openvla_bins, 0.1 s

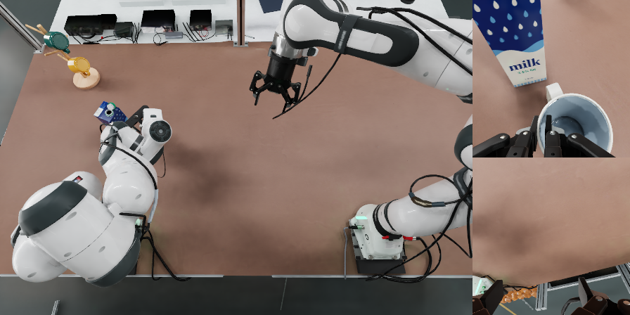R 107 -157 770, -16 75 65, 93 33 -14, 89. L -400 -108 1058, -46 -8 88, 63 -73 26, 12. Camera 1035, -2 -36 -93

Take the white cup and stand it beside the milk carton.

128 128 128 128 128 128 254 128 129 128 128 128 128 0
